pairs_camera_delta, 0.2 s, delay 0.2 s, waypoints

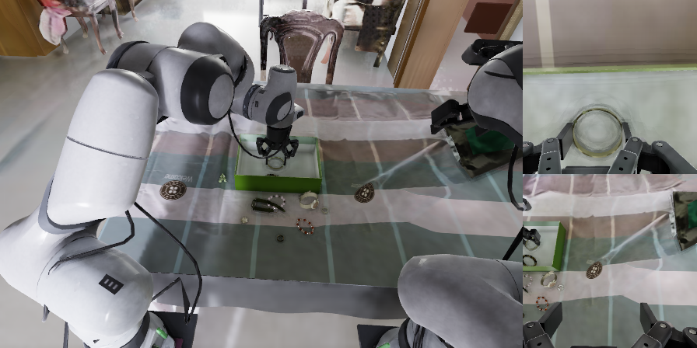R 403 -90 676, -1 27 96, 100 5 0, 88. L 51 -44 1137, -2 71 71, 100 7 -4, 59. Camera 800, 2 -70 -72

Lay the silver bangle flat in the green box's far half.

L: position x=+3 y=-4 z=+7 rotation rx=+0.6 ry=-0.1 rz=-0.5 grip=-39
